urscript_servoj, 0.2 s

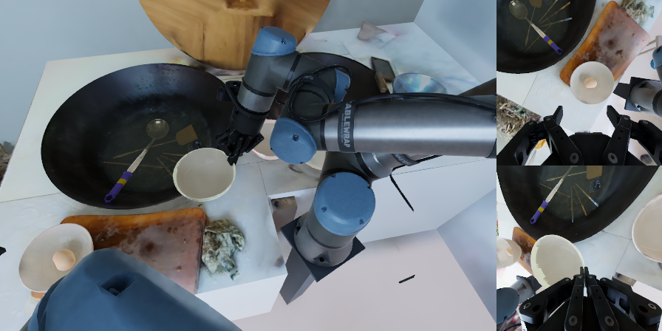R joints -52 -56 -146 -56 107 42, 257 -182 159, 2 34 -94, -5 -94 -34, 4. L joints -57 -59 -131 -80 87 113, 300 323 208, 1 -7 -100, -99 -17 0, 88. Camera -122 -1 716, 50 -30 -81, -52 -86 0
servoj([-0.9121, -0.9712, -2.5451, -0.9773, 1.8628, 0.7316]) # right
rq_move(245) # right
servoj([-1.0024, -1.0281, -2.2895, -1.3994, 1.5250, 1.9678]) # left
rq_move(0) # left

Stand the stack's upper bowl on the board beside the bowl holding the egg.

servoj([-0.6595, -1.0187, -2.5493, -0.8709, 1.8161, 0.9243]) # right
rq_move(255) # right
